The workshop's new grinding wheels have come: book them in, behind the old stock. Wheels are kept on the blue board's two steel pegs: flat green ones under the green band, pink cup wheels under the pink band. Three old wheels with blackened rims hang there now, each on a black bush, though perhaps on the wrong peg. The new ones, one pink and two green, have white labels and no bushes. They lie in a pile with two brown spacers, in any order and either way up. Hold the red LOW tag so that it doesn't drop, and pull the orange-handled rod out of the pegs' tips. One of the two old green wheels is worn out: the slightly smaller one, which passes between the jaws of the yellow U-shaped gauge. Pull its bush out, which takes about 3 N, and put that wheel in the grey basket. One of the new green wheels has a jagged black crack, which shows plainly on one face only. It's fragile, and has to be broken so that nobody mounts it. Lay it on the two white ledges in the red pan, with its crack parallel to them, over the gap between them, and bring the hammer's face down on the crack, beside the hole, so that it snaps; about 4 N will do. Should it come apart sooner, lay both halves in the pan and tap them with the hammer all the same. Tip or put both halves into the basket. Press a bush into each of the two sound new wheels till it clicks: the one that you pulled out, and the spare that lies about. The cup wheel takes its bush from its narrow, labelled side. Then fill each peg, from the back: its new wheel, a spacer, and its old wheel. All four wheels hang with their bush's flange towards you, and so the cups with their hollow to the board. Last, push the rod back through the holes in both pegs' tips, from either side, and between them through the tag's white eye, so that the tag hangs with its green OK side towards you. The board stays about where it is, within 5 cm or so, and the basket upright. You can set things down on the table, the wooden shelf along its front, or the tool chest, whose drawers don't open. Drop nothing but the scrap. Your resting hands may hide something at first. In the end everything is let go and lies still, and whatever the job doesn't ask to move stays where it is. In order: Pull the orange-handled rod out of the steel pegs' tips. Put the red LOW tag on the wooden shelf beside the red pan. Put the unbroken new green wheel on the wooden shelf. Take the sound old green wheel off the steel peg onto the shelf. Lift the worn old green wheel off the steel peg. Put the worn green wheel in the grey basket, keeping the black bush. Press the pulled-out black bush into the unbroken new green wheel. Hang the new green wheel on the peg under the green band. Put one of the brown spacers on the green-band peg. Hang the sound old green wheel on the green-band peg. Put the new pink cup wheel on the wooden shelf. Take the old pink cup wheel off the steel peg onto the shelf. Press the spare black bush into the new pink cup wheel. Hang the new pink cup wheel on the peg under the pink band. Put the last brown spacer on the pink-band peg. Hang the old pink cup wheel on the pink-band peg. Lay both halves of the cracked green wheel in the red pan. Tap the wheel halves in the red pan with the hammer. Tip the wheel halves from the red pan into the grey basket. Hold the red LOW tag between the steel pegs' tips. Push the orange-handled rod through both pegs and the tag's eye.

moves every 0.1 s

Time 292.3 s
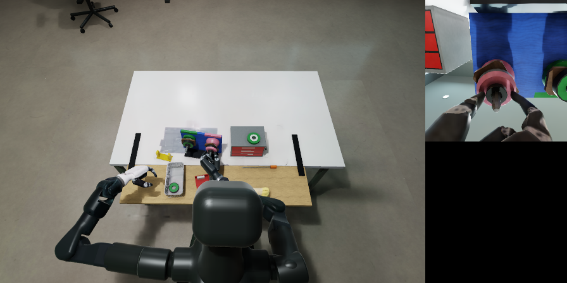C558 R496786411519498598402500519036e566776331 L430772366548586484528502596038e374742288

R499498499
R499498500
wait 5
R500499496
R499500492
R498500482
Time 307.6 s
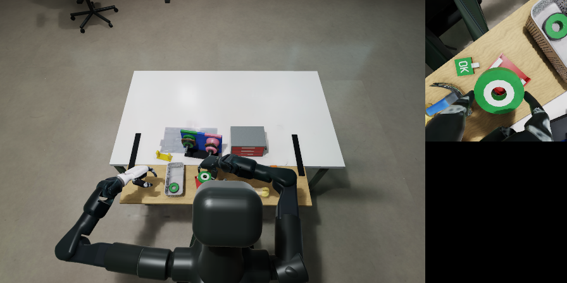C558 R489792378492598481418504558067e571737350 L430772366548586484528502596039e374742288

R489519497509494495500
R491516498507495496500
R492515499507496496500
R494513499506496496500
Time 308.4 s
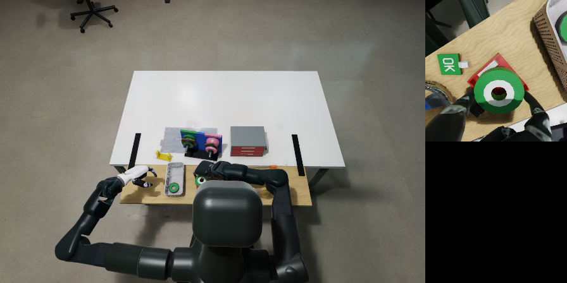C558 R485800377501600495414504550067e565739350 L430772366548586484528502596039e374742288

R497507501504499498500
R496508501504498498500e494510498
R496506500503498498500e496511497
R498504498
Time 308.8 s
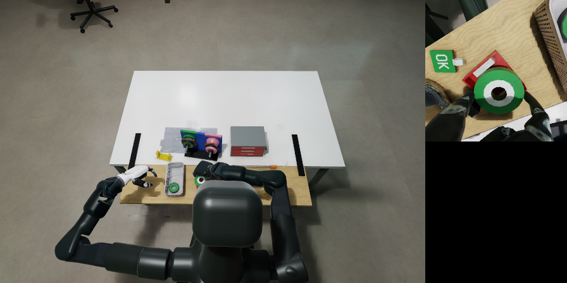C558 R484802378504600501413503548067e563741349 L430772366548586484528502596039e374742288

R499503497
hold
hold
hold
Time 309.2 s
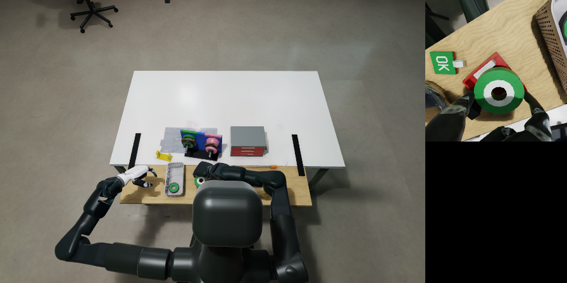C558 R484803378504600500412504548067e563742349 L430772366548586484528502596039e374742288

R499504500
R499507500
R499509499
R499509499
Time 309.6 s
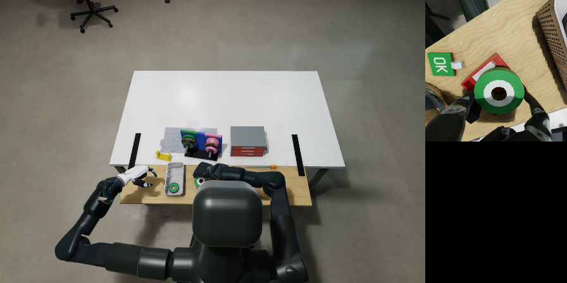C558 R484805378505600500413504549067e562744349 L430772366548586484528502596039e374742288

R498509499
R498508500e499513496
R498506499e500512496
R499505497
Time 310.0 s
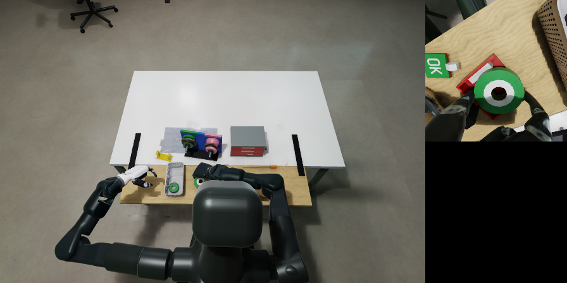C558 R483807378504600501413503548067e562747348 L430772366548586484528502596039e374742288

R500503498
hold
hold
R500500500
R500499501
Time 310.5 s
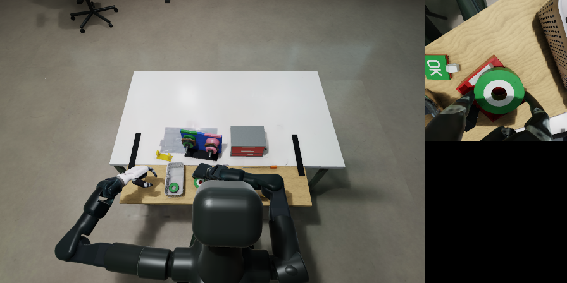C558 R483807378504600500413503548067e562747348 L430772366548586484528502596039e374742288

R500499500500500500522
R500499500501500500522
R500499501501500500509
hold
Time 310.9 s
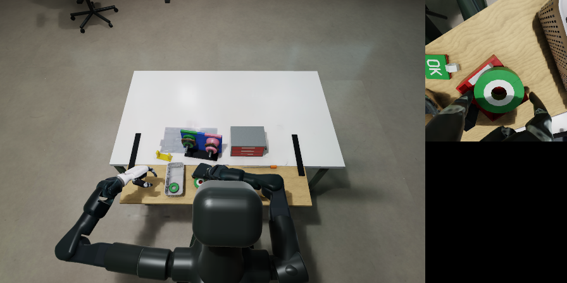C558 R483807378504600501412503548077e562747348 L430772366548586484528502596039e374742288

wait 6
R500496499
R500491500
R502483500500499500500
R503475500501498500500
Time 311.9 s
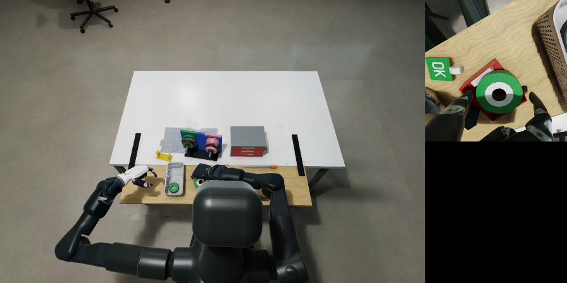C558 R482804376504600500411504546077e563745348 L430772366548586484528502596039e374742288

R508473501503493501500
R513474501504489501500e520489502
R521480501505485500500e526491501
R525486501506483500500
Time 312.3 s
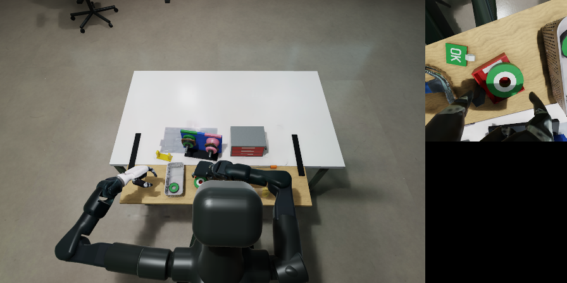C558 R487795374503600506404501529077e569741349 L430772366548586484528502596039e374742288

R529492500506483500500
R531495501507484501500
R531499501507483500500
R532501500506483500500
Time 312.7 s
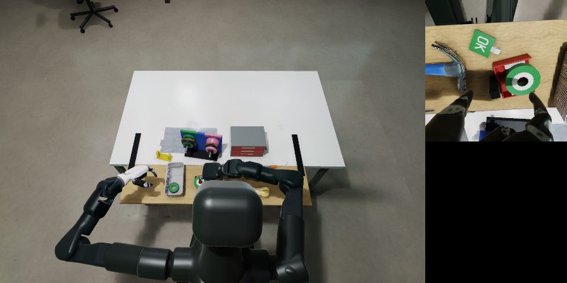C558 R497794372499599515400498503078e580737348 L430772366548586484528502596039e374742288

R532502499506483500500
R532501499506484500500
R532502499505484500500e513452502
R533501500506483500500e502436505
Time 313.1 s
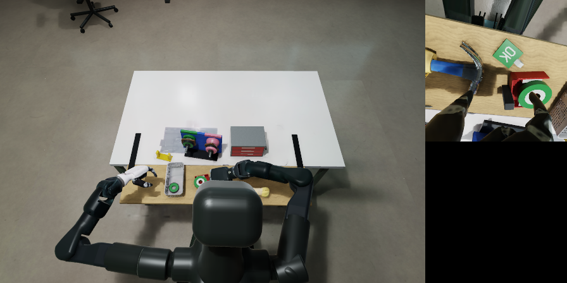C558 R506797369492598519402496481078e586731347 L430772366548586484528502596039e374742288

R534494506510482498500
R530489508510482499500
R527491503508482500500e496465499
R528495501508482499500
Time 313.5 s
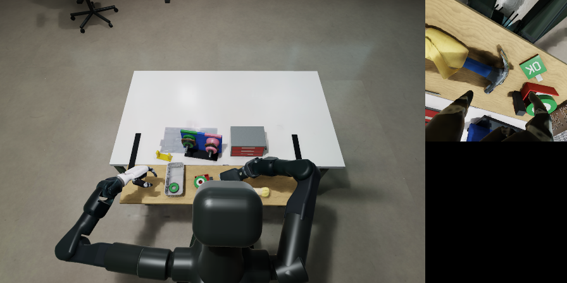C558 R518797367486596526411499455078e585713348 L430772366548586484528502596039e374742288

R527496501508483500496
R527498500506483500500
R528501498505483500500e502487498
R527501498506483500500e500487498
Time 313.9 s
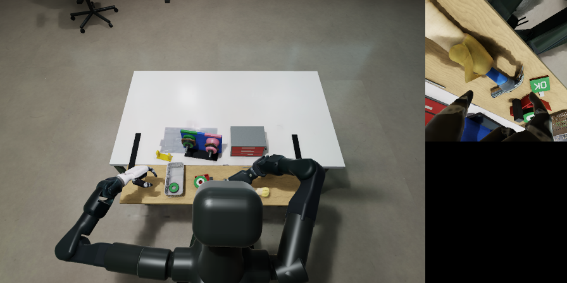C558 R531798366478593530428505431078e587709347 L430772366548586484528502596039e374742288

R524503499507483500500
R519504499505485501500
R514505500503490501500
R511507500503493501500e494499502
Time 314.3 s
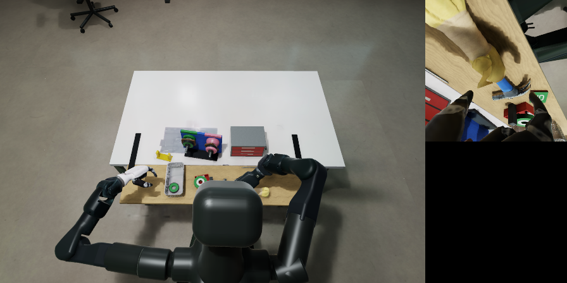C558 R537799366471590532443510419078e588708346 L430772366548586484528502596039e374742288

R510508498502493500500e493499502
R509507498502493499500
R502504500502493501500
R504505499501494500500
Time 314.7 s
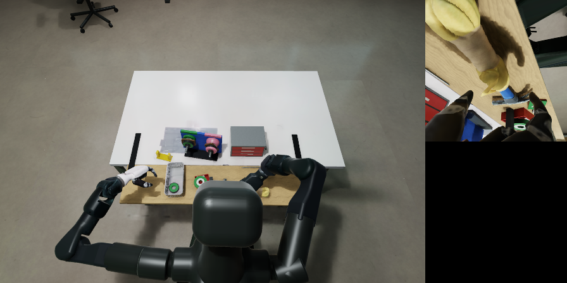C558 R541801366468589532449513415078e587708346 L430772366548586484528502596039e374742288

R505506499501495500500
R505507497501495500500
R505505497501496500500
R503503498
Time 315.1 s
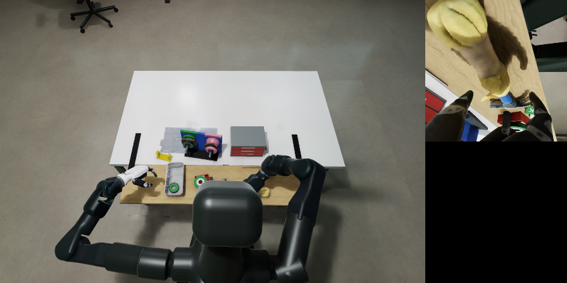C558 R543803366467589532455515412078e587710347 L430772366548586484528502596039e374742288

hold
hold
hold
R499504500
R497508502
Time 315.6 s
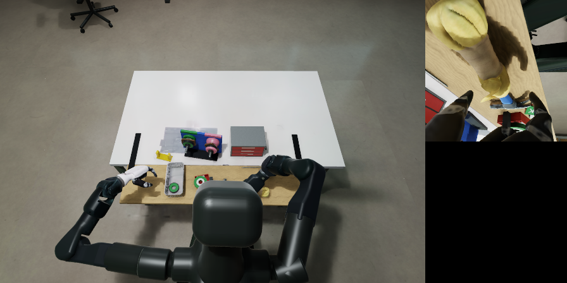C558 R543803366467589532455515412078e587710347 L430772366548586484528502596039e374742288

R494513503
R492516503
R493515501
R493512501499499501500
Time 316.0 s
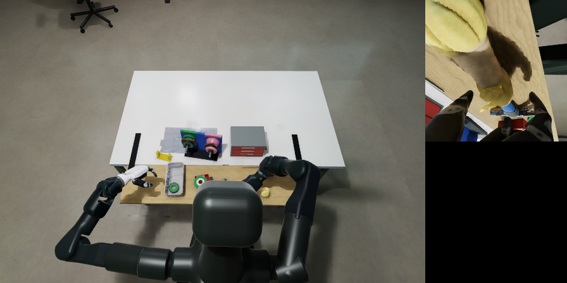C558 R541808368467589532455515412078e585715348 L430772366548586484528502596039e374742288

R494510501
R495509502
R495509500
R496506500
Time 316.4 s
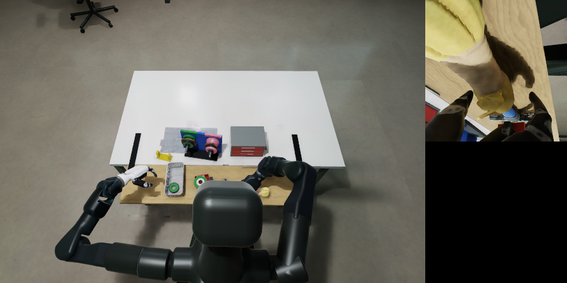C558 R540811368466589532455515412077e583718349 L430772366548586484528502596039e374742288

R496505500
R496505501
R497504500500499501478e502507500
R498502499500499501478e503505499
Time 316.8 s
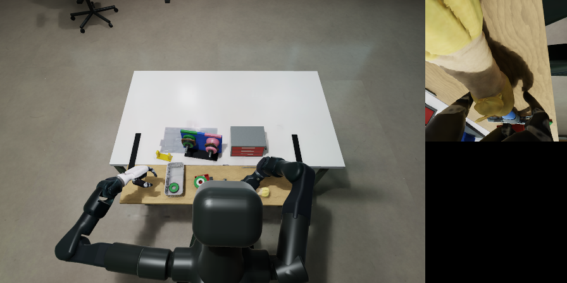C558 R539813369465588532457515411061e582720349 L430772366548586484528502596039e374742288

R499501499499501500492
hold
hold
hold
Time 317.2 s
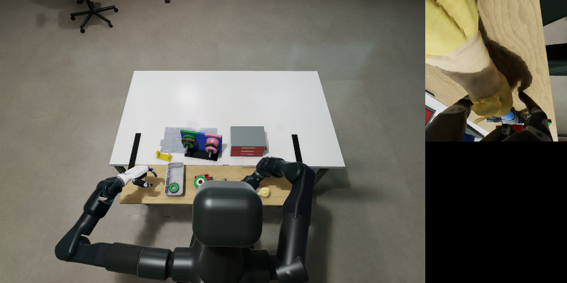C558 R539813369465588531456514411056e582721349 L430772366548586484528502596039e374742288

R499501501500500500491
R498502501500500500491
R499502500500500500460
R499501499500500500460
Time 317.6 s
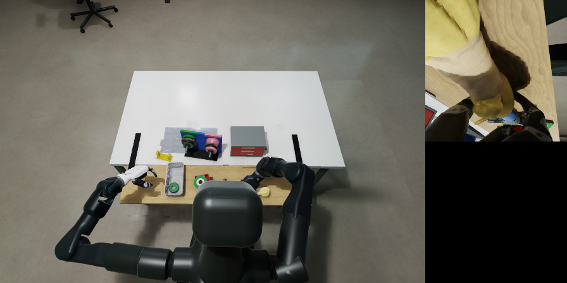C558 R539813369466588532456515411042e582721349 L430772366548586484528502596039e374742288

R499500500500500500464
R499500500500500500464
R499500500500500500464
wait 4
R499495500
R500490500
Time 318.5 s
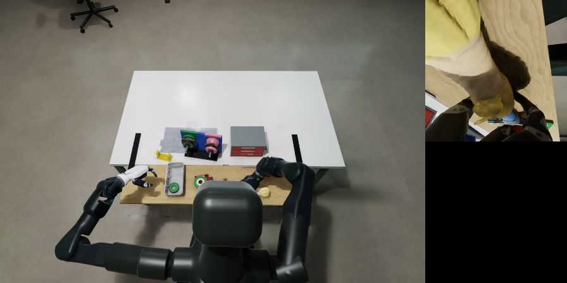C558 R539813369466589531456514411042e582721349 L430772366548586484528502596039e374742288

R500484500
R500478502
R499477504
R500478506
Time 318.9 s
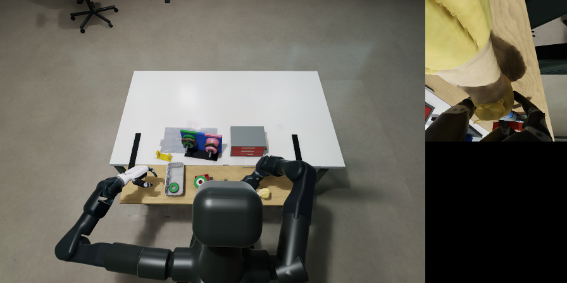C558 R538809367467590529457513411041e582717349 L430772366548586484528502596039e374742288

R500484506
R500490505
R499494504
R499495503
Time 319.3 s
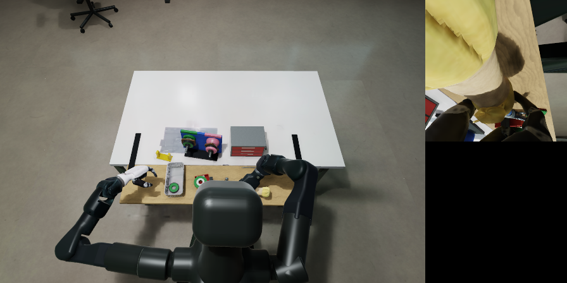C558 R539807368467589530457514411041e583715349 L430772366548586484528502596039e374742288

R499495503
R499495503
R499496503
R499497502
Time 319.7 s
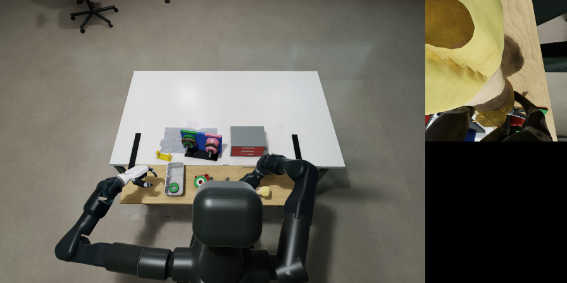C558 R539806368467589531456514411041e583714349 L430772366548586484528502596039e374742288

R499498501
hold
hold
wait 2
R500494500
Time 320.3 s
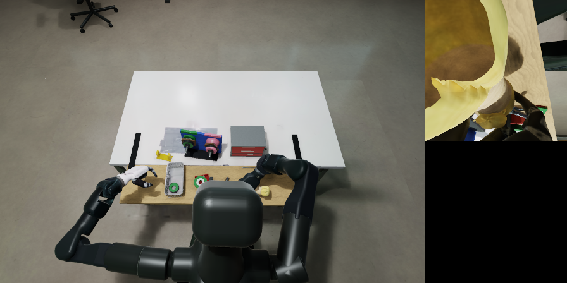C558 R538805368466589531456514411041e583713348 L430772366548586484528502596039e374742288

R500488500
R500476501
R500466501
R496466501499502503490
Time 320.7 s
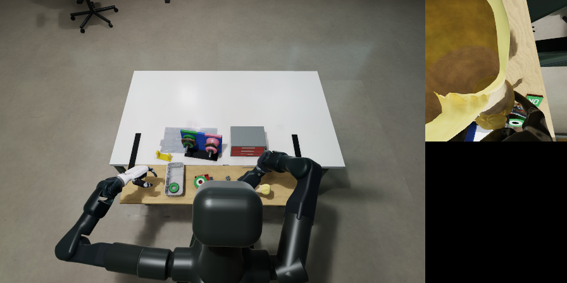C558 R538797368465589530456512411041e585708347 L430772366548586484528502596039e374742288

R493470501498505506490
R490483499496508510490
R489493496494510512490
R487500494493511513490e513513498
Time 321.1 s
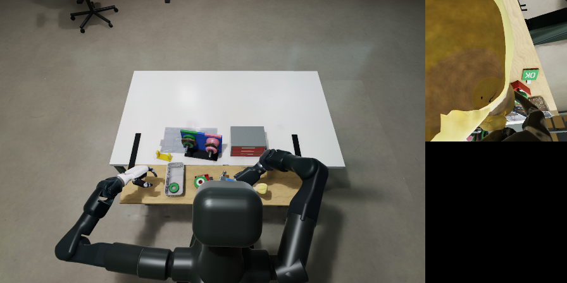C558 R532789367455584530445500416040e589707346 L430772366548586484528502596039e374742288

R487504492492512513490e513518498
R486506492492512513490
R486506491492512514490
R485506491492512514490
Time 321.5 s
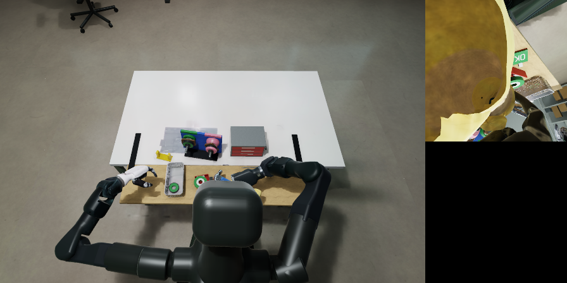C558 R524789365444577531434481427040e594714345 L430772366548586484528502596039e374742288

R485506490491512514490
R485506490491512514490
R485507490491512514490e518539491
R484507490491511514490e518542489
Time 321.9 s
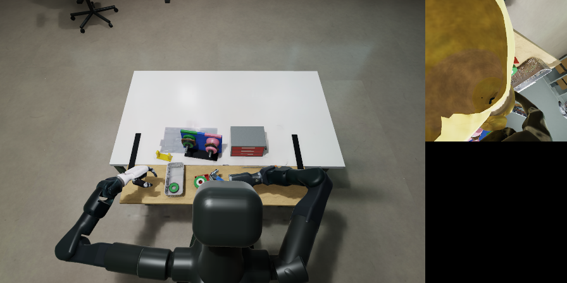C558 R516788364434567534429461441040e598724342 L430772366548586484528502596039e374742288

R485507488490512515490
R485509488490512515490
R484508487490511515490
R482507487490511514490
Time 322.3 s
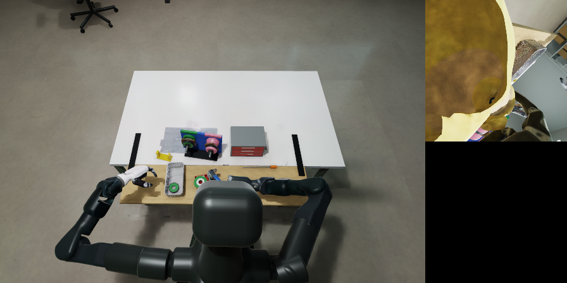C558 R510788363428556541430442458040e602738338 L430772366548586484528502596039e374742288

R480507486490511515490e505551481
R479506484491510515490e503557477
R480507484490511516490
R481509482489510515490
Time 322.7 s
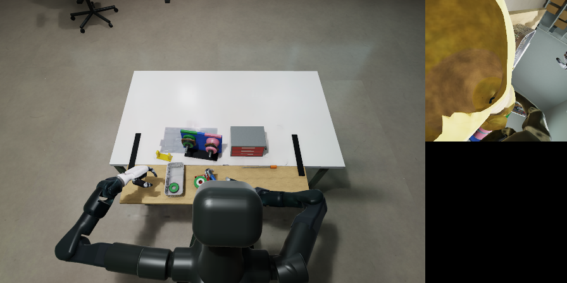C558 R503788361425545549438425475040e602755331 L430772366548586484528502596039e374742288

R478507482490510516490
R476504483491510516490e486558467
R475503483491509517490e482561461
R478505482490509517490
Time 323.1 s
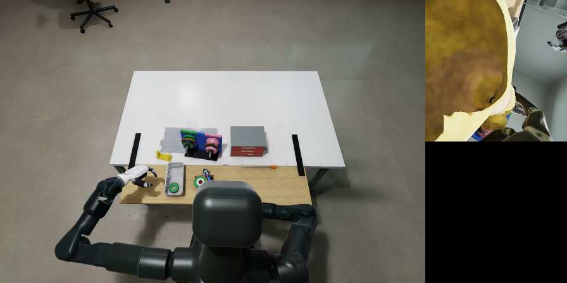C558 R495788359425534557453412491040e597773322 L430772366548586484528502596039e374742288

R479508482490508514490
R482503484493505511490
R484498486496504510490e481533468
R487497489497504509490e482532466
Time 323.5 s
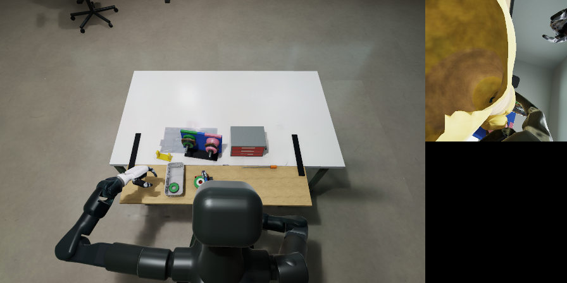C558 R490788357427528563464407500040e590784313 L430772366548586484528502596039e374742288

R488501489495504509490
R487503488495503507490
R489499489498501506490
R490495491499502506490e483519473
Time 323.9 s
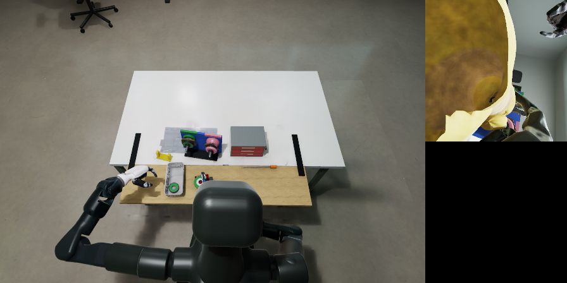C558 R487789356429526565471404506040e584791306 L430772366548586484528502596039e374742288

R490496492499503506490e481521468
R492499491497502505490
R492501489498499503490
R495497492
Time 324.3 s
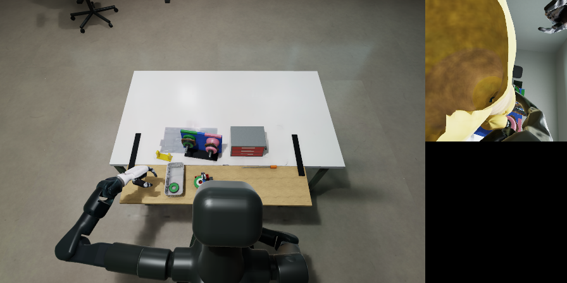C558 R486790356430525567475404510040e580795300 L430772366548586484528502596039e374742288

R496495494
R496495494
R495495493
R496496495
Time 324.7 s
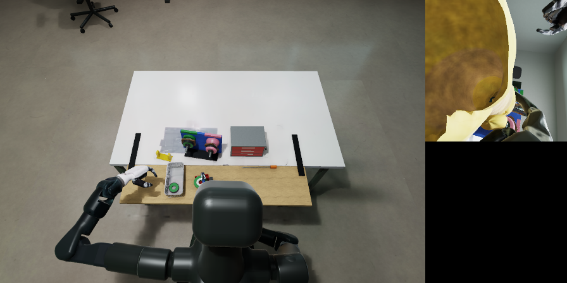C558 R486789355430524567476403509041e580796299 L430772366548586484528502596039e374742288

R498497496
R499499498
hold
hold
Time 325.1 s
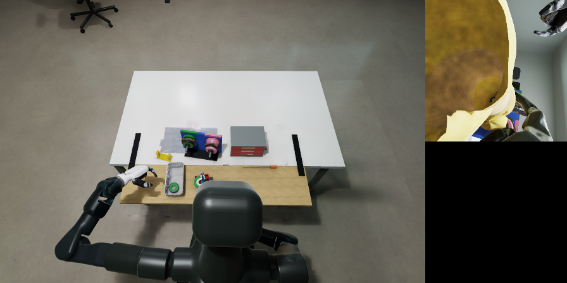C558 R485788354429523567476403509041e579796299 L430772366548586484528502596039e374742288

hold
R501514500
R502529500
R501538501e485510481
R500538501e482511478
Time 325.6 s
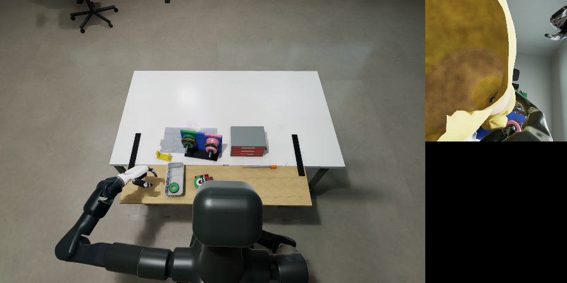C558 R486797354428522566476403506041e577797296 L430772366548586484528502596039e374742288

R500523501497502501490
R499511500497501500490
R499490500
R500479501
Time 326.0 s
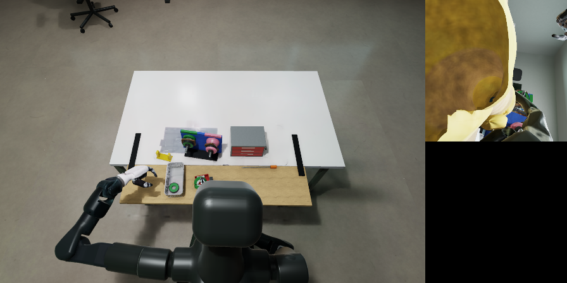C558 R485799354428524566476403509041e575799293 L430772366548586484528502596039e374742288

R502467500
R503462502e504502491
R503475502e500503490
R503490501
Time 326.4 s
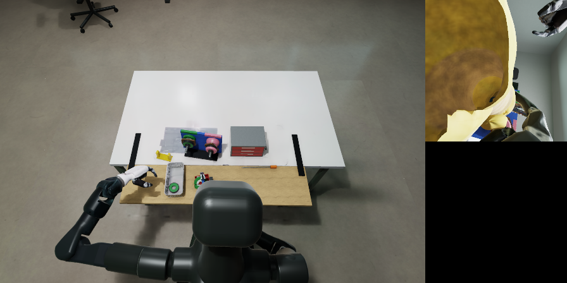C558 R485787355429522567477403507041e576799292 L430772366548586484528502596040e374742288

R500503499
R500503500
hold
hold
R502501502501499498490
